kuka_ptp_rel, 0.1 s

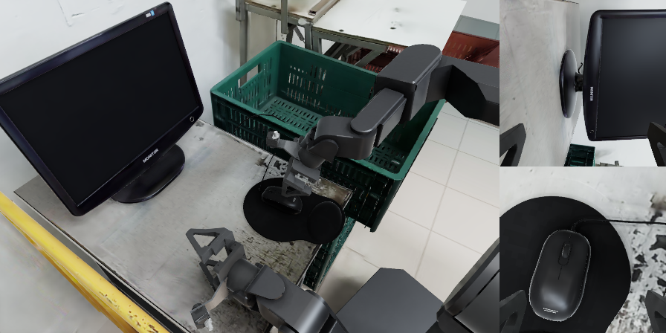R joints -79 3 95 -100 -82 -63 62, 423 108 77, 34 21 -92, 57 -82 2, 94. L joints -4 -16 26 130 113 52 3, 386 390 113, 96 24 -17, 16 4 99, 99. Camera 101 502 677, 51 -43 -75, -64 -77 0

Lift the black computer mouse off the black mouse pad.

R: PTP_REL {A1 0.06, A2 -0.37, A3 -0.06, A4 0.09, A5 -0.08, A6 -0.53, A7 0.20}
R: GRIP(93.8)
L: GRIP(99.6)
